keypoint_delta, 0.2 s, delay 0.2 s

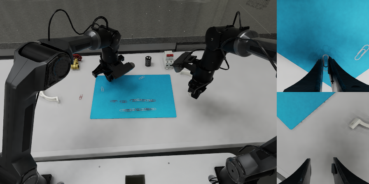R 200 497 417, 0 100 -3, 63 2 78, 26. L -121 567 558, -6 100 7, -72 1 -70, 9. Camera 596, 0 76 64, 100 0 0

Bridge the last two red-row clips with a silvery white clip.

R500500500497500496503500503 L522486444507501495487501489
